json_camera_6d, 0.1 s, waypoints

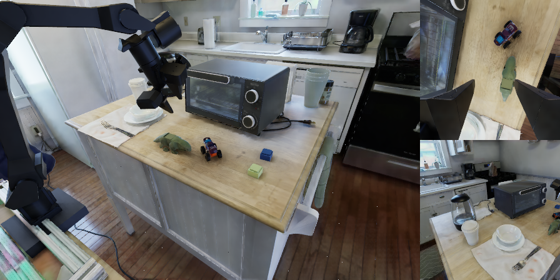R -106 -111 614, 34 64 69, -34 77 -54, 58. Camera 413, -5 -83 -55
{"arm": {"position": [-0.106, -0.111, 0.614], "rotation": [0.874, 0.048, -0.483, -0.341, 0.767, -0.543], "gripper": 0.058}}

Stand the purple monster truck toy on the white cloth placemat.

{"arm": {"position": [-0.073, -0.088, 0.614], "rotation": [0.753, 0.259, -0.605, -0.595, 0.661, -0.458], "gripper": 0.058}}
